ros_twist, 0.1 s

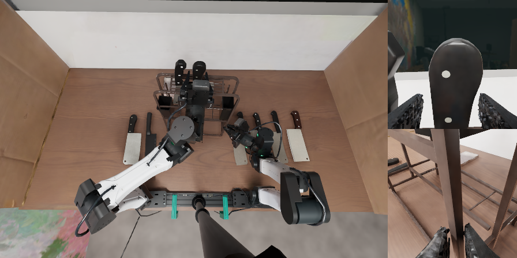R 313 -124 136, 65 72 -26, 74 -67 0, 11. L 341 22 466, 96 -7 27, -6 -100 -3, 49. Camera -8 39 895, 38 -1 -93, 0 -100 1

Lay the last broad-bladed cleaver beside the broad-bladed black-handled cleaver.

right_twist: {linear: {x: 0.000, y: 0.000, z: 0.000}, angular: {x: 0.00, y: 0.00, z: 0.00}}
right_gripper: {position: 0.000}
left_twist: {linear: {x: 0.000, y: 0.000, z: 0.000}, angular: {x: 0.00, y: 0.00, z: 0.00}}
left_gripper: {position: 0.049}
